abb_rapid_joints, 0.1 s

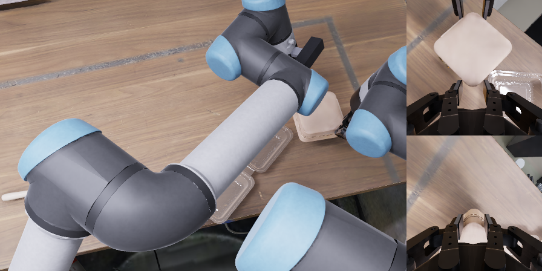R joints -226 -92 126 -125 -81 93, 411 -423 122, 12 11 -99, -66 75 0, 32. L joints -231 -45 64 -110 -114 86, 509 -335 117, -31 -27 -91, -67 74 1, 32. Camera 7 -4 1138, 41 -10 -91, -23 -97 0
T_ROB_R: MoveAbsJ [-225.8,-91.6,126.4,-125.0,-80.6,92.7], vmax, fine, tool0;
T_ROB_R: g_MoveTo 32.2;
T_ROB_L: MoveAbsJ [-231.2,-45.3,64.0,-109.7,-114.3,86.3], vmax, fine, tool0;
T_ROB_L: g_MoveTo 32.0;

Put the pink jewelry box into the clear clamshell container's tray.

T_ROB_R: MoveAbsJ [-224.0,-91.8,125.8,-123.7,-79.9,89.6], vmax, fine, tool0;
T_ROB_R: g_MoveTo 32.0;
T_ROB_L: MoveAbsJ [-230.7,-48.8,69.9,-114.4,-114.8,82.3], vmax, fine, tool0;
T_ROB_L: g_MoveTo 32.2;
